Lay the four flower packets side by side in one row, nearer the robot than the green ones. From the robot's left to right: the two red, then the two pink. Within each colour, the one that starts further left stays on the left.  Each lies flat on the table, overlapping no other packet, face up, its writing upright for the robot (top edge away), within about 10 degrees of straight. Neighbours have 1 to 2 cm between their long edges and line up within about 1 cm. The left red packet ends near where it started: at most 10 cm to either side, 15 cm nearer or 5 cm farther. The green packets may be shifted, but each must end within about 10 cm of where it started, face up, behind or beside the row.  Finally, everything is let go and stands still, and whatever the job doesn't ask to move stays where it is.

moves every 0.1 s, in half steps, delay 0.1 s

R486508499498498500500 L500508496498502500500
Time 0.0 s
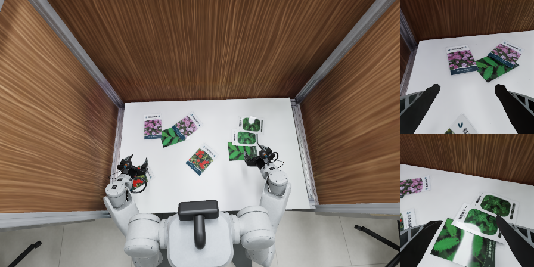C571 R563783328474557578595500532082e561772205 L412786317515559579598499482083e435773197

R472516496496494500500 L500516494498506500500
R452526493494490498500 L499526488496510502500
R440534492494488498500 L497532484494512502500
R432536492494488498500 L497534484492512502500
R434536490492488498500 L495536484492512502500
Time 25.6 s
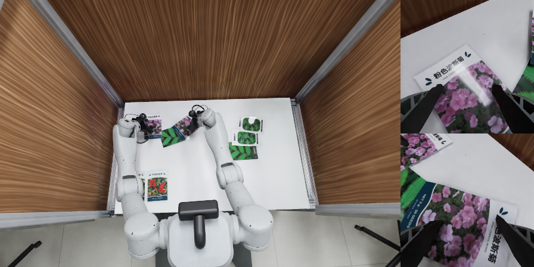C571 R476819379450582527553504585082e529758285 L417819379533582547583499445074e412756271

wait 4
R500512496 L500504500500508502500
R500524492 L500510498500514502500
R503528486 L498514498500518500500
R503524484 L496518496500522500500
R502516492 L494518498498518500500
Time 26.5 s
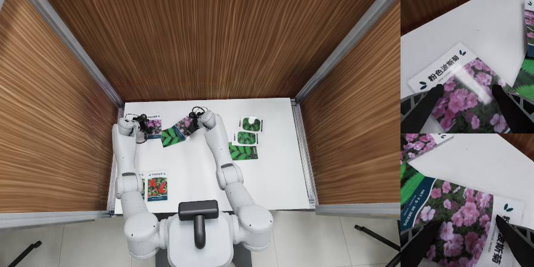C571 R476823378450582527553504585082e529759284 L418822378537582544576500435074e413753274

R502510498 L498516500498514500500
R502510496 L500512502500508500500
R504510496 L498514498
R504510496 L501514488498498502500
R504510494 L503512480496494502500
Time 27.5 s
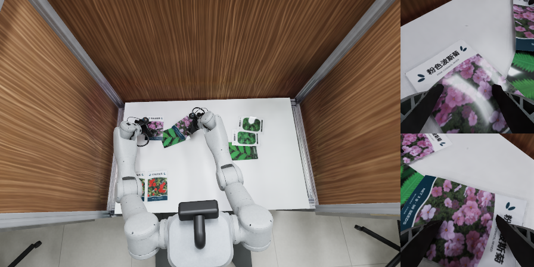C571 R476823378449581528553504585082e529759283 L422823372538581544577500436074e411759266

R504508496 L521516447496486500500
R504508496 L523516447496486500500
R504508494 L525516447496486500500
R502508494 L529516448498486500500
R504508496 L529516448498486498500
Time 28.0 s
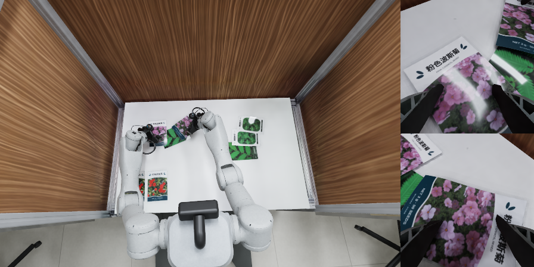C571 R476823378449581528553504585082e529759283 L427823364532581549584500446074e412768253

R504508496 L531516448496488498500
R504508494 L531516450496488498500
R502508494 L533514450496488500500
R504508496 L531514450496488500500
R504508496 L533514450496490498500e543524453
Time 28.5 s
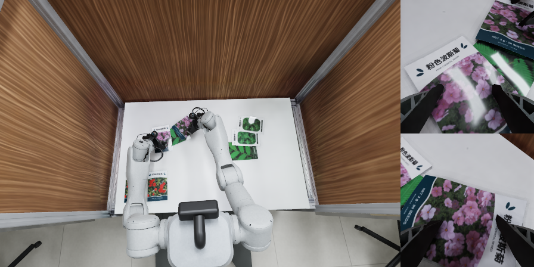C571 R476823378449581528553504585082e529759283 L435823353526581553590500456074e419775239

R504508494 L531514450496492498500e547522455
R502508494 L535514448496492498500
R504508496 L533514448494494498500
R504508496 L531514450494496498500
R504508494 L529514450496496500500
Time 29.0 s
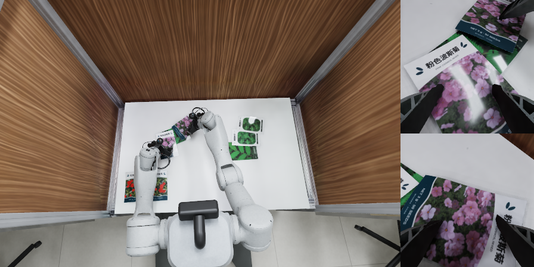C571 R476823378449581528553504585082e529759283 L443823343523581554592499461074e428779228

R504508494 L533514448e539506452
R504508496 L533514446e541504452
R504508496 L533514448
R504508496e512504501 L531516448
R504508496e512504501 L531516446496502500500
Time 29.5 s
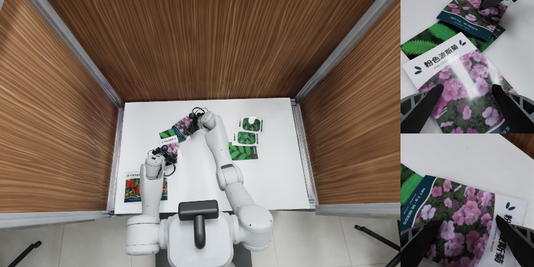C571 R476823378449581528553504585082e529759283 L449823334522581554593500462074e435779219

R504510494 L531514444496506502500
R504510494 L529514444496506502500
R504508496 L527514446496506500500e533492452
R504508496 L525514445496508500500e537490454
R504508496 L525514445496506500500
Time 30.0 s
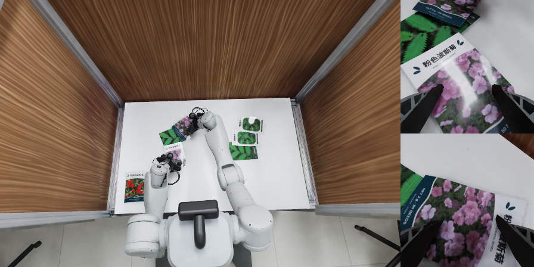C571 R475823378449581528553504585082e530759284 L458824322525581553590501456074e440777208

R504508494 L521512445496506500500
R504508494 L523512443496508500500
R504508496 L522510443496510500500
R504508496 L517510447496510500500e521482459
R504508496 L510510463498506500500e528488472
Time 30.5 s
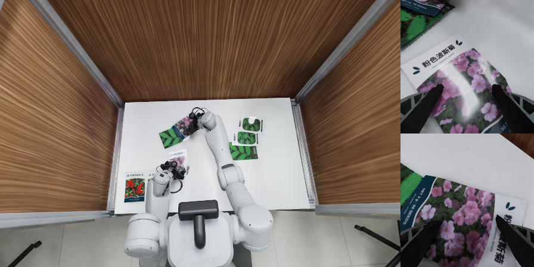C571 R475823378449581528553504585082e530759284 L463824311529581551587501450073e442774199

R504508496 L508510468496502500500
R504508496 L506510468496504502500
R504508496 L506510470496504502500
R504508496 L506510474496504500500e519490483
R504508496 L503510478e525492485
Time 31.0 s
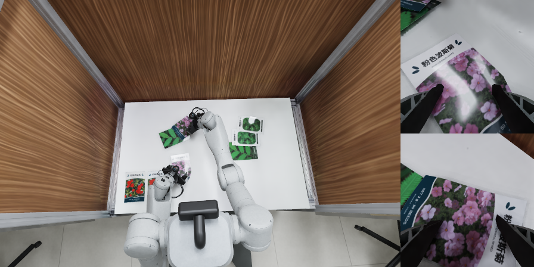C571 R476824378449581528553504585082e530759284 L466824305531581549584501445073e445772193

R504508496 L501510480496500500500
R504508496 L501510480
R504508496 L501510480498502502500
R504508496 L501510482
R504508496 L501510482496502502500e521494491
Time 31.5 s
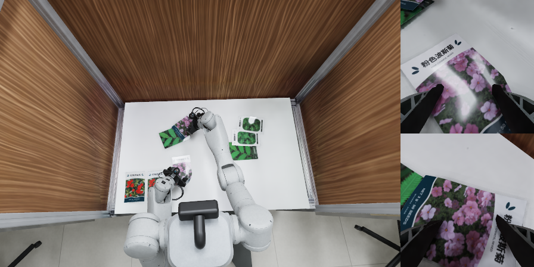C571 R476824378449581528553504585082e530759284 L467824303532581549583501444073e448770191

R504508496 L499510484e524496495
R504508496 L497510488
R504508496 L497510490
R504508496 L496510492
R504508496 L496510492
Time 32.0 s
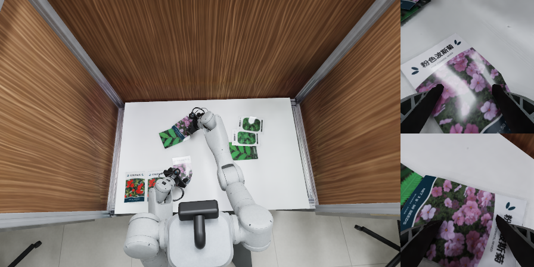C571 R476824378449581528553504585082e530759284 L467824302532581549583501444073e451770190

R504508496 L496510492
R504508496 L496510492
R504508496 L496510492
R504508496 L496510492
R504508496 L497510486498502500500
R504508496 L499510480
R504508496 L502510470496504500500
R504508496 L504510464496506502500
R504508496 L507510454496510502500
R504508496 L511510449496512502500
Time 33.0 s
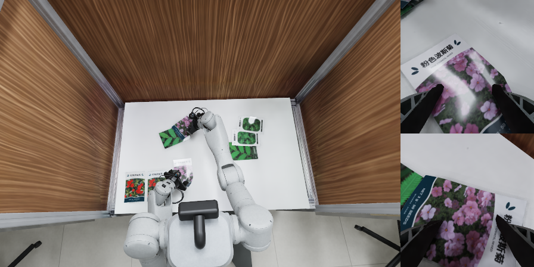C571 R476824378449581528553504585082e530759284 L469824297535581547580501439073e450767187

R504508496 L513512449496512502500e500476468
R504508496 L517512449496512500500e500476470
R504508496 L519512449494510500500
R504508496 L521512451494510502500
R504508496 L519510459496510502500
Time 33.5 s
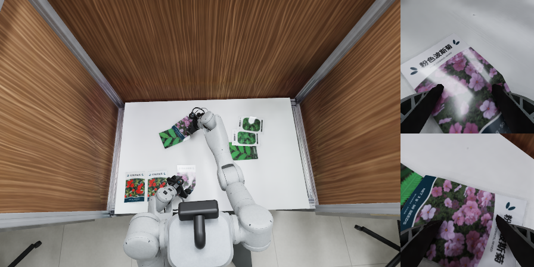C571 R476824378449581528553504585082e530759284 L474824288539581544574501432073e449763181

R504508496 L516510465496508502500
R504508496 L510510473496506502500
R504508496 L507510476
R504508496 L501510482
R504508496 L499510488
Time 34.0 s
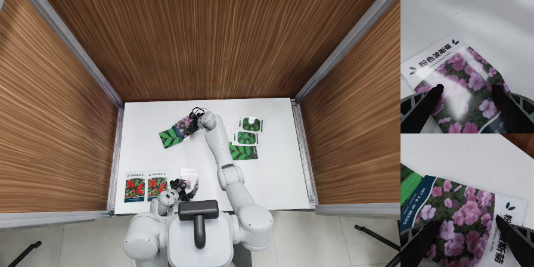C571 R476824378449581528553504585082e530759284 L478824283541581541570501428073e448760177

R504508496 L497484490
R504508496 L496458492
R504508496 L500466496
R504508496 L500490498
R504508496 L498502496
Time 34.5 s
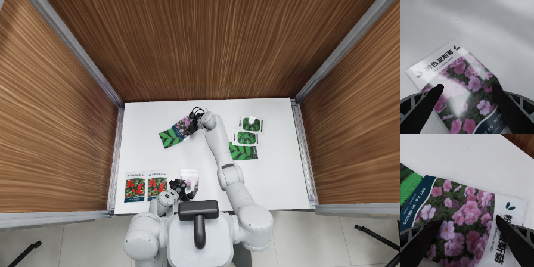C571 R476824378449581528553504585082e530759284 L477819282541582540570500428073e447759177

R504508496 L498502496
R504508496 L498502496
R504508496 L498502496
R504508496
R504508496
R504508496
R504508496
R504486496 L491498511
R504462496 L483496521
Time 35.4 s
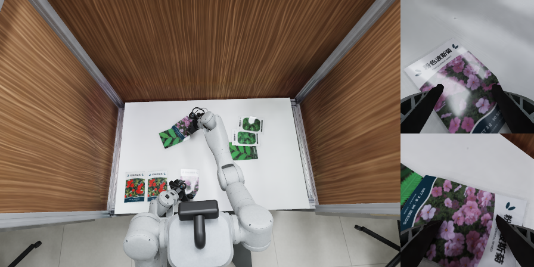C571 R476823377450582527553505585082e531760283 L477819282541582539570499428073e446760178

R511464489502496500500 L474490538502500500494
R517476481502492498500 L467488548502500500494
R531488460498490496500 L463488556504500502494
R531480450500486496500 L463488556
R533484444500486494500 L467488556
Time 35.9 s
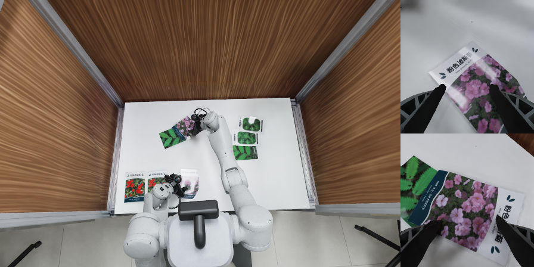C571 R482817369450583522547505588082e537765279 L469817292541582539570500428066e442767187

R530486440500486494500 L467488556
R526488439500486494500 L468490558502502500495
R524490437500486494500 L468490558502502500495
R520490435500486494500 L470490560502500500495
R520492435500488494500e562512470 L472490560
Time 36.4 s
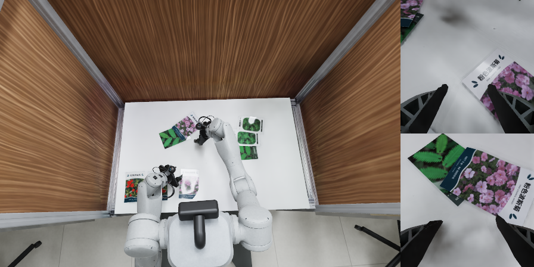C571 R489815353452587515536504593082e548771270 L461815305541582539569499428060e435774201

R516494433502488496500e566506470 L474492563e458514562
R518496433502486494500 L474494563e456510561
R510498428500486494500 L474496561502502502495
R510496430500488496500 L480496561502500502495
R508498428500488496500e556494473 L484496561502500500494
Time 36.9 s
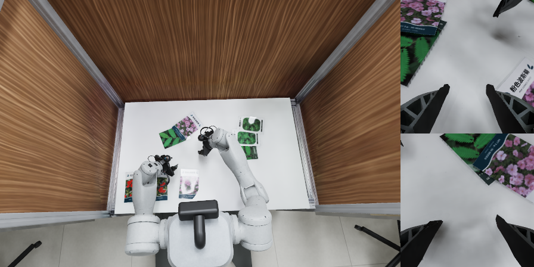C571 R494815336455589510526503596082e562772262 L455815319541582539570500428055e427777216

R506500430500488496500e559488478 L486498561
R506502430500486494500 L488498563e472498562
R502502428500488494500 L490498564e470494562
R503502426500488496500 L486502563502502502495
R501502426500488496500e544486475 L492502564502502502495
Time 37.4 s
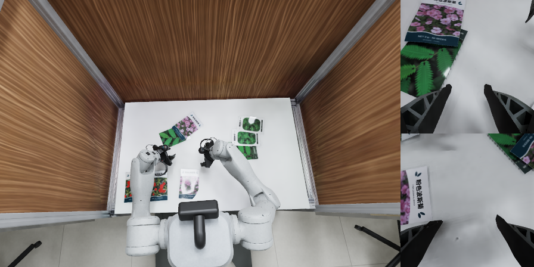C571 R496816318458591506517502599082e573771255 L452816334541582539569500428049e424777230

R498504428500490496500e543484479 L496502564502502500495
R498504428500488496500 L498502564
R495506424500488498500 L504504564
R496506428500490496500 L506504564
R497502454500494498500e521490489 L506500540e496490536
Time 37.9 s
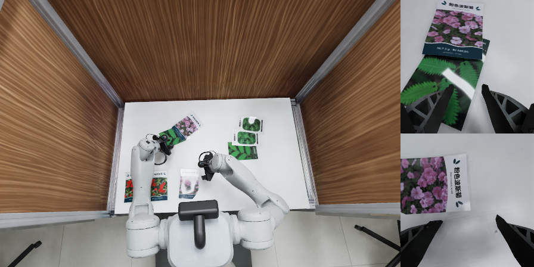C571 R496818300462592502509501600082e580769248 L451818349541582539569500428045e424776243

R494500462500494500500e518490493 L506498528500500500495e492490526
R497502458502492498500 L503504524500500502495
R495502454500492498500 L502502526
R496500472 L505500516
R495500478 L505500512
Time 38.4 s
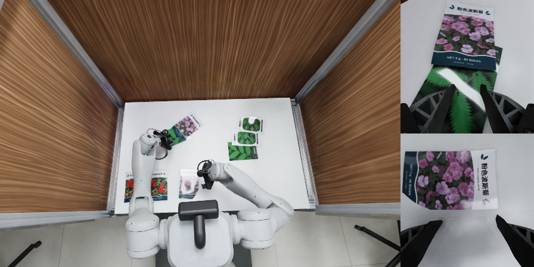C571 R495819291463593501504501600082e584767245 L451819354541582539569500428040e424774249

R497500476500496500500 L505500512
R498500474 L507500512
R497500482 L507498510
R495500484502498500500 L506498508
R497498486 L504498506
